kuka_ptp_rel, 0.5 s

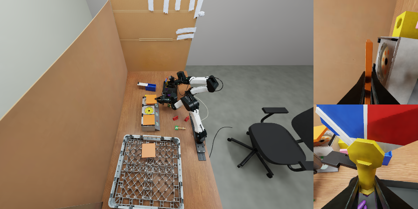R joints -38 45 17 -3 -34 -18, 261 -340 156, 90 -2 -43, -3 -100 0, 23. L joints -60 134 68 67 -51 85, 388 -148 145, 99 -14 2, 0 -12 -99, 8. Camera 379 622 1060, 0 -61 -79, -100 0 0

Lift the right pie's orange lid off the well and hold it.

R: PTP_REL {A1 -0.78, A2 0.22, A3 0.05, A4 -0.32, A5 -0.49, A6 -0.55}
R: GRIP(0.0)
L: PTP_REL {A1 -0.08, A2 0.02, A3 -0.11, A4 0.07, A5 -0.09, A6 0.01}
L: GRIP(0.0)
